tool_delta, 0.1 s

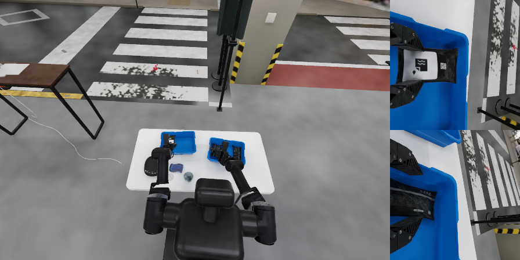R 228 1233 761, -17 62 76, 97 24 2, 85. L -188 1212 782, -4 76 65, 100 0 7, 57. Camera 1285, 2 79 62, 100 -3 0

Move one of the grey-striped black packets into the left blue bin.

R479510514495499499499 L478501522500499501460
